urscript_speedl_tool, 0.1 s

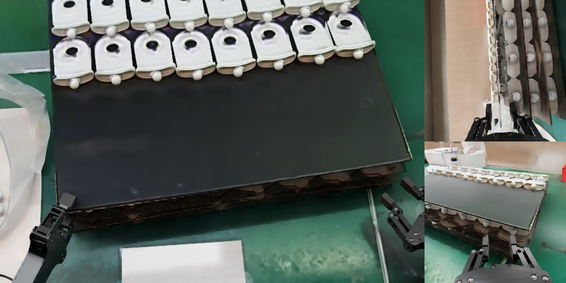R 255 809 295, -60 13 78, 79 -1 61, 31. L -192 811 277, 37 3 93, 1 100 -4, 27. Camera 905, 0 91 42, 100 0 0

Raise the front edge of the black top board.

speedl(in_tool([0.000, 0.000, 0.000, 0.00, 0.00, 0.00]), a=5) # right
rq_move(146) # right
speedl(in_tool([-0.003, -0.003, -0.004, 0.00, 0.00, 0.00]), a=5) # left
rq_move(160) # left
